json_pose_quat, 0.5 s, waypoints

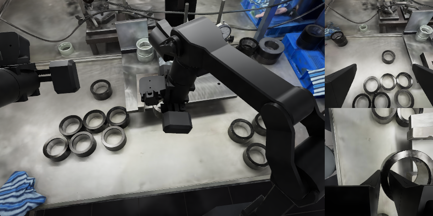R 290 -47 164, -2 23 -97, 100 -4 -3, 9. L 349 222 283, 76 -2 -65, -2 -100 1, 86. Camera 9 -8 632, 54 -5 -84, -11 -99 -1
{"right": {"position": [0.290, -0.047, 0.164], "rotation": [0.091, -0.717, -0.688, -0.072], "gripper": 0.009}, "left": {"position": [0.349, 0.222, 0.283], "rotation": [0.008, 0.908, -0.006, 0.419], "gripper": 0.086}}

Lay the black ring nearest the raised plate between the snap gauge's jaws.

{"right": {"position": [0.285, -0.024, 0.164], "rotation": [0.091, -0.711, -0.694, -0.072], "gripper": 0.000}, "left": {"position": [0.349, 0.223, 0.284]}}
